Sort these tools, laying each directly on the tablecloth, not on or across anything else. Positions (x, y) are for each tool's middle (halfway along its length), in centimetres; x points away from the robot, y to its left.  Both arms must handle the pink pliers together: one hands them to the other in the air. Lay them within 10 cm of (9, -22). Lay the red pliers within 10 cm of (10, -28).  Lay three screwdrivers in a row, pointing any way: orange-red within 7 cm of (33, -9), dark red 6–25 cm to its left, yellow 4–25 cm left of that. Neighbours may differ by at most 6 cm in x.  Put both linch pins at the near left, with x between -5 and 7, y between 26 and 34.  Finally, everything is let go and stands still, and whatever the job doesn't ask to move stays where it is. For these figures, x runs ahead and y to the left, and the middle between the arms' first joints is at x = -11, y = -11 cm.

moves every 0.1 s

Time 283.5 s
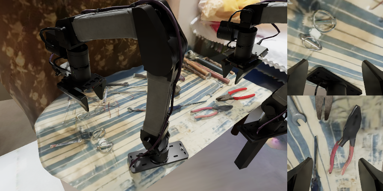C539 R593600398520598508546498411055 L455600361488599508551499586065

R469503539502473505500
R469503539502472505500
R468503538502471505500
R469504538503471505500
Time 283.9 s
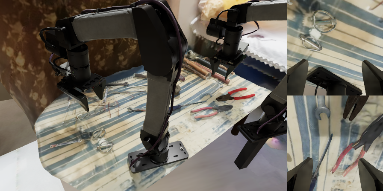C539 R585601409516598512567498426055 L455600361488599508551499586065

R469504538503471505500
R469505538503471505500
R468505539503471505500
R468505539504471505500
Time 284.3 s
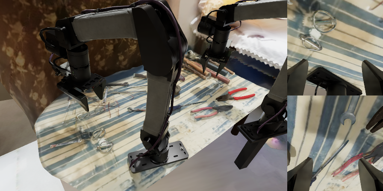C539 R578603419511598516584500446055 L455600361488599508551499586065

R468505539504471504500
R469505539505471504500
R469505539505471503500
R469506538505471503500
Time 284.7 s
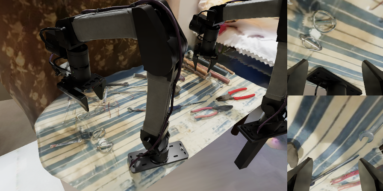C539 R571605429505598520595501470055 L455600361488599508551499586065

R469506538505471502500
R469506537506471502500
R469506536506472502500
R470506535506474502500
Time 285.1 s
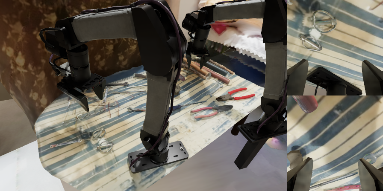C539 R565607439501597524600500495055 L455600361488599508551499586065

R471507534506475502496
R471507532506476502500
R472508530506477502500
R472508529506478502500
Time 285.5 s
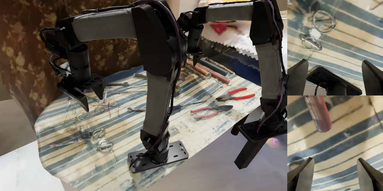C539 R560609447497596527599499515052 L455600361488599508551499586065

R473509526506479502500
R474509524505481502500
R477508518504485502500
R480510514504490503500
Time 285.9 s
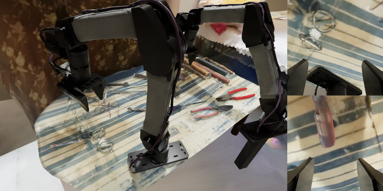C539 R557611452494596529596497529052 L455600361488599508551499586065

R484513509503493503500
R485515507502495503500
R487516505501496503500
R488519503501496503500
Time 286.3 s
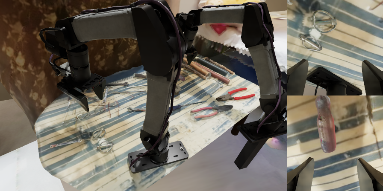C539 R556611454493595531595497532052 L455600361488599508551499586065

R488520503500497502500
R488520503500497503500
R487516504501497503500
R487516503501497503500
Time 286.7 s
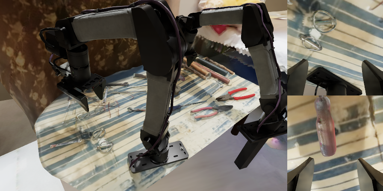C539 R556614454493595530595497532052 L455600361488599508551499586065

R488514503501497503500
R488512503501497503500
R488510503501497503500
R489509503501497503500
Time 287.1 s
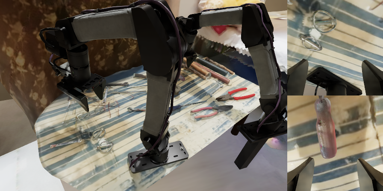C539 R555615454493595531595497532052 L455600361488599508551499586065

R489509502500497502500
R490509502500497502500
R493507501
R496504501
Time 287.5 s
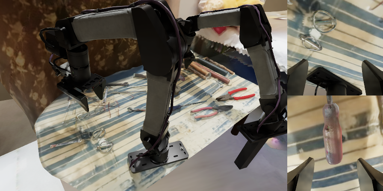C539 R553617454490595531594499534052 L455600361488599508551499586065

hold
hold
hold
hold
R499510499500499499500
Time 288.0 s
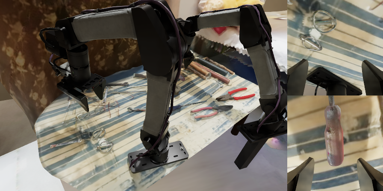C539 R552618454489594531594499535052 L455600361488599508551499586065

R497518499500498500500
R497518499
R497517500500498500500
R496514502
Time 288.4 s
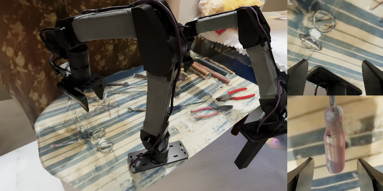C539 R553623453490595530593499536051 L455600361488599508551499586065

R496512503
R497512502
R498510502
R498509501
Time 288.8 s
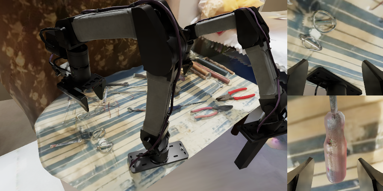C539 R552627454490595530593499537051 L455600361488599508551499586065

R498509501
R498509501
R498508501
R498506501
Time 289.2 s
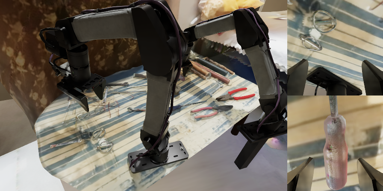C539 R552629454489595530593499537051 L455600361488599508551499586065

R499503501
hold
hold
hold
hold
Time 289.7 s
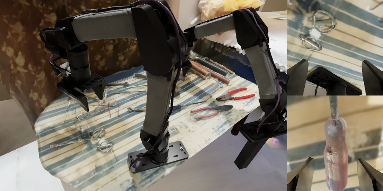C539 R552630454489595531593499537051 L455600361488599508551499586065

R500501499500499500460
R499501499500499500460
R500500499500499500465
R499500500500500500475
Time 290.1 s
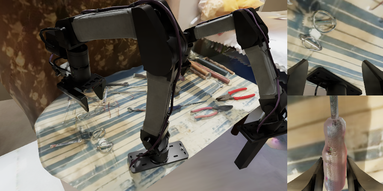C539 R552630454489595530593499537026 L455600361488599508551499586065

R499500500500500500475
R499500500500500500475
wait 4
R500493500
R500485500
R497479495
R495473490
R493474485
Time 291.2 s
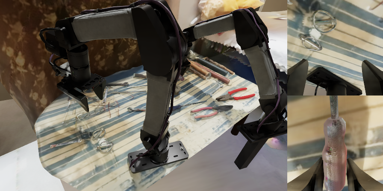C539 R550629452489595529592498540026 L455600361488599508551499586065

R492475481
R492475481502503502490
R494475480502504502490
R497476482503505502490
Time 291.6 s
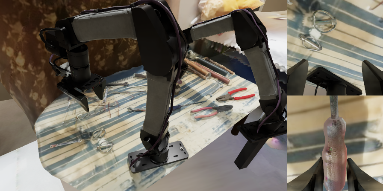C539 R546630445489596526591499542026 L455600361488599508551499586065

R498476485504505502490
R501480491504505502490
R503485498505505502490
R504485503505505502490
